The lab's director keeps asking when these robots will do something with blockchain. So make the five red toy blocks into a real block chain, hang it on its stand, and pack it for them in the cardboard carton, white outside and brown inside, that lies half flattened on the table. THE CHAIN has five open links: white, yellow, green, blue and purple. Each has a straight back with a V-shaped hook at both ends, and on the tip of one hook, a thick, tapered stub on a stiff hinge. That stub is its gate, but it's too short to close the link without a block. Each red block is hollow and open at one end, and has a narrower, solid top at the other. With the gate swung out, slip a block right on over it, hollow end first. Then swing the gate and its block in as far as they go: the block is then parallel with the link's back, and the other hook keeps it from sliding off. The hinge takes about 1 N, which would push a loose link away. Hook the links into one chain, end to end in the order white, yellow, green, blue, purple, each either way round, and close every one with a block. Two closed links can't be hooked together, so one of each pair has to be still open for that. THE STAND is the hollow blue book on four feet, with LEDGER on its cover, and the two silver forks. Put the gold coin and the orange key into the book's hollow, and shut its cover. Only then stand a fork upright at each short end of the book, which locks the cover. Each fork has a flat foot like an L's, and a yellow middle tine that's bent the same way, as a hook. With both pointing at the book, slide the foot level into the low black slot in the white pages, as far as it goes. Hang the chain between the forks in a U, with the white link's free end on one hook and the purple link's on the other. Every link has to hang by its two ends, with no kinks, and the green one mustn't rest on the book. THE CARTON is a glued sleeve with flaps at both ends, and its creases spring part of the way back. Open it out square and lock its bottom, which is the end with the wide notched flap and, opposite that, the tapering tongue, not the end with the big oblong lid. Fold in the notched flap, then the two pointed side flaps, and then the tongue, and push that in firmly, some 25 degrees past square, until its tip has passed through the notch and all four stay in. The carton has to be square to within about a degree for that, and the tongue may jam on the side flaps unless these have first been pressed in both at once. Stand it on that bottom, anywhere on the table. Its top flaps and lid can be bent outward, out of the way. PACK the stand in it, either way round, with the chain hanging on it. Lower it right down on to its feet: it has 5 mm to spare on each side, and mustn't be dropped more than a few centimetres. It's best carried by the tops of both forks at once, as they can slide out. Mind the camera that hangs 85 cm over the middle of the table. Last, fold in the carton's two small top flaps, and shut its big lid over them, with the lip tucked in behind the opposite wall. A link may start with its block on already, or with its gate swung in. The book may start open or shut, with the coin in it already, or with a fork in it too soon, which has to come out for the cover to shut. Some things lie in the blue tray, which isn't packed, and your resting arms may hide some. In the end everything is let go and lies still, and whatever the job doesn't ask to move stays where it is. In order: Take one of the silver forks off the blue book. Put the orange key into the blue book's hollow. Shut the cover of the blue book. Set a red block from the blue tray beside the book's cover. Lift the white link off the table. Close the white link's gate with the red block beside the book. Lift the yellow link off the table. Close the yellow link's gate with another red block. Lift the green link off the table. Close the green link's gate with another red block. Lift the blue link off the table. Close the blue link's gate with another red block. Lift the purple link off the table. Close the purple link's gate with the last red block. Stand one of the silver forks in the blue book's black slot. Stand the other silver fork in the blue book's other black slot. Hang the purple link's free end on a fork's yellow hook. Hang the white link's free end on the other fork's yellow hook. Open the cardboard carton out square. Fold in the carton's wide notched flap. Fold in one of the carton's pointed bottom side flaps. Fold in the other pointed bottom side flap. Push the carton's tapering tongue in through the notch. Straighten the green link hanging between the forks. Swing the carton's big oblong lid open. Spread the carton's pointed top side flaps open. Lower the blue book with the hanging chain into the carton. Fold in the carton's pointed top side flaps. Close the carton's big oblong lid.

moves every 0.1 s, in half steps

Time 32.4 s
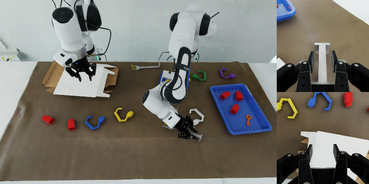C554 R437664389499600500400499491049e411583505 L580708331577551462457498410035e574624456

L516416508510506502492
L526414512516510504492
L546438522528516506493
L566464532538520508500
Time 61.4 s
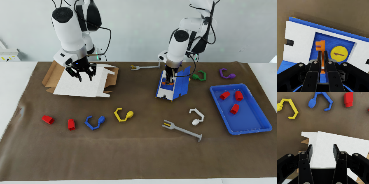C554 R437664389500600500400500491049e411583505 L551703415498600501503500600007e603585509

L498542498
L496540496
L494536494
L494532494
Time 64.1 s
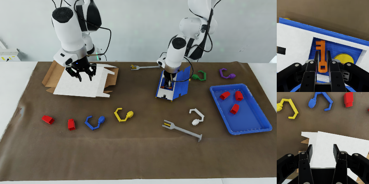C554 R437664389500600500400500491049e411583505 L550712415498600501503499600016e602586503

hold
L502496498
L502496498
L502496498
L504498500
L504498500
L504498500
L504498500
L504498500
L504484500
L504470500
L506442502
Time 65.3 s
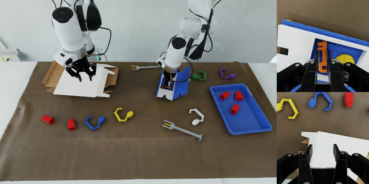C554 R437664389500600500400500491049e411583505 L549711414498600501503499600016e602586503

L510418504502500502500
L522394504502502508519
L534376508502504516519
L554374510506508528518
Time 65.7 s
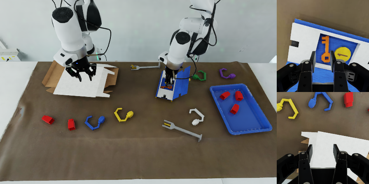C554 R437664389500600500400500491049e411583505 L550699412495600503503497600032e603585507

L566380510506510538505
L576392510508512546500
L578402510510514552500
L574408510510514554500
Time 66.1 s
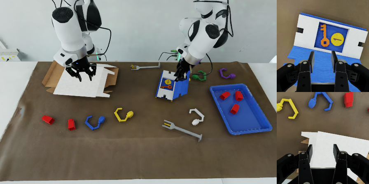C554 R437664389500600500400500491049e411583505 L562685411475596509507492599035e608585515

L570410506508514556500
L566418504506514558500
L566426502504514558500
L568452500504514560500
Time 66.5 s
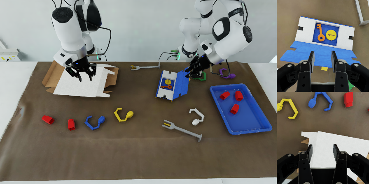C554 R437664389500600500400500491049e411583505 L575675410452586516514489598035e612584515

L570476494504514560500
L544492490502512546500
L544508482502510544500
L546514480500510546500
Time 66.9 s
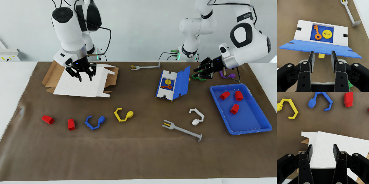C554 R437664389500600500400500491049e411583505 L586676410436574521520489597035e615585508

L538508482498510542500
L546516480498508548500
L542516480498508550500
L532510482498506544500
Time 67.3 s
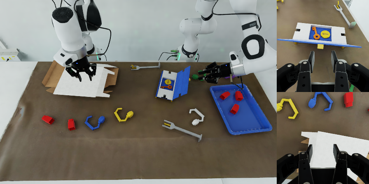C554 R437664389500600500400500491049e411583505 L594680410424560525524490597035e617587496

L516518484496504542500
L500518486494504540500
L490516490494504538500
L490506490494504532500
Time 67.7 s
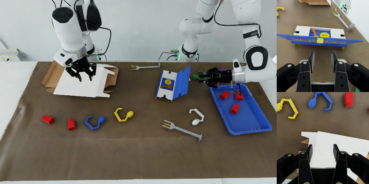C554 R437664389500600500400500491049e411583505 L595686409417547528527492596035e619590486

L488500490492502528500
L488494490490500524500
L486492492490500524500
L486492492490498522500
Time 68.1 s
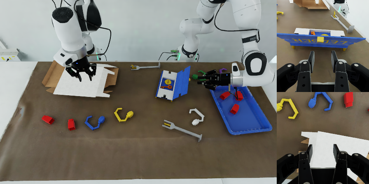C554 R437664389500600500400500491049e411583505 L594689410414541530529493595035e620592480

L486494492490498522500
L486496494492498522500
L490492494492498520500
L492488492490498518500
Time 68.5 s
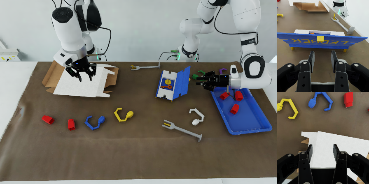C554 R437664389500600500400499491049e411583505 L593691410412537530530493595035e620593478

L494482490490498516500
L494478490488498514500
L494476488488498512500
L494476488490498512500
L494478490490498512500
L494478490490498512500
L494478490490498512500
L494478490490498512500
L494478490490498512500
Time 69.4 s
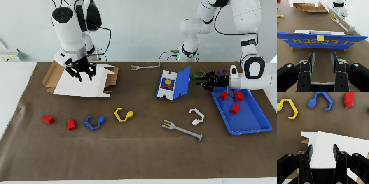C554 R437664389500600500400499491049e411583505 L593691410412536530530494595035e620594477

L494478490490498512500
L496482492492498510500
L498490496494498508500
L498494498
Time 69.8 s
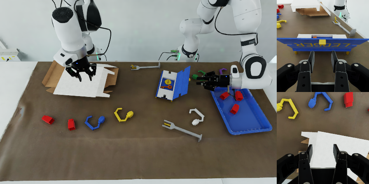C554 R437664389500600500400499491049e411583505 L592689409410534528529498596035e621594477

hold
hold
hold
hold
hold
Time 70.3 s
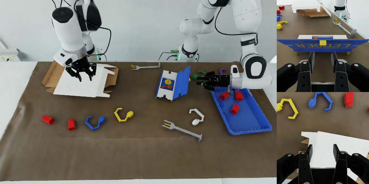C554 R437664389500600500400499491049e411583505 L592689408410533528529500596035e621594477

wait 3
L482506508
L470510512500500498500
L466512512
L464514512
L464514510496498494500
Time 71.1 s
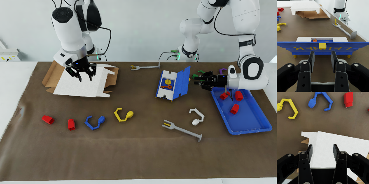C554 R437664389500600500400499491049e411583505 L589690410409531529530499595035e620594477

L466514510496498494500
L470510510496498494500
L472508510496498494500
L474506510496498494500
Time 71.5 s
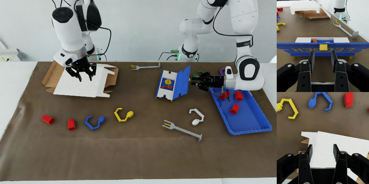C554 R437664389500600500400499491049e411583505 L585691410409531529530499595035e619594477

L474506512496498494500
L472506512496498492500
L478504510496496492500
L482500508496496492500
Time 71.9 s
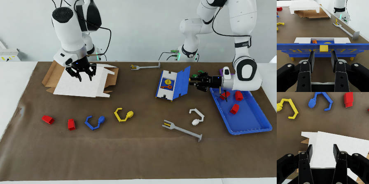C554 R437664389500600500400499491049e411583505 L583693411409531529530499595035e619594477

L488496508496496494500
L490494508496498494500
L490494508494498492500
L490494508494498492500
L490494508496498492500
L490494508496498492500
L490496508496498492500
L490496508496498492500
L486494512496498492500
L482492516496498492500
L480492518496498492500
L482492516496498492464
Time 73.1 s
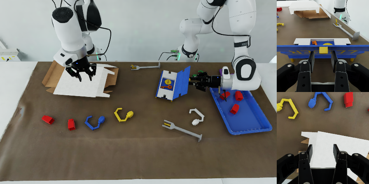C554 R437664389500600500400499491049e411583505 L582693411409531529530499595034e619594477

L486494514496496492464
L488494510496496492466
L488496510496496492483
L490496508496496492483
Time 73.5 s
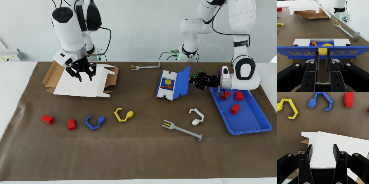C554 R437664389500600500400499491049e411583505 L582692412409531529530499595016e618593478

L490496508496496494483
L490496508496496494490
L490496508496498494490
L490496508496498494490
L490496508496498492490
L490496508496498492490
L490496508496498492490
L490496508496498492490
L490496508496498492490
L490496508496498494490
L492496508
L496498508
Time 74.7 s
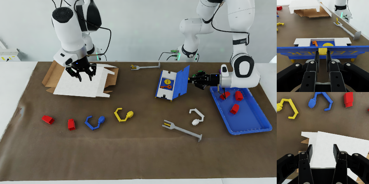C554 R437664389500600500400499491049e411583505 L581692412410534527529501596016e618592481

L498498504
hold
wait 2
L496494502500500490490
L492490502498500480490
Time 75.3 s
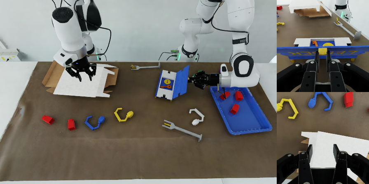C554 R437664389500600500400499491049e411583505 L580692413410535527529501596016e617591483

L486486502494500466490
L482482506490500456490
L476480510488498448490
L474480514486498446490
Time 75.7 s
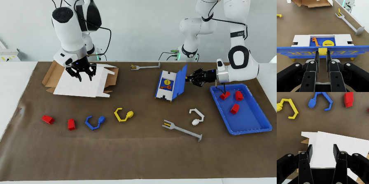C554 R437664389500600500400499491049e411583505 L577690412417550525530501595016e615588492

L472482518486498444490
L472486518486498444490
L472488518484498444490
L472492518484498446490
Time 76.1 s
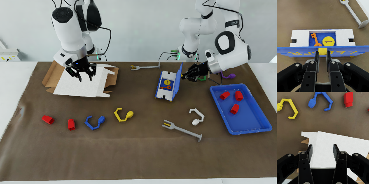C554 R437664389500600500400499491049e411583505 L570687414437575519530501596016e613585510

L470494518484498446490
L470496518484498446490
L470500518486498446490
L470504518486500446490
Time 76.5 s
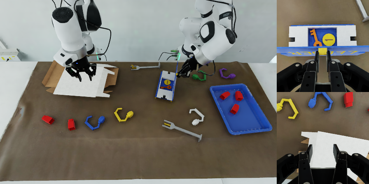C554 R437664389500600500400499491049e411583505 L564686417459591512529500596016e611585520

L470508516486500446490
L470508514484500446490
L472512512484498446490
L472514512484498446490
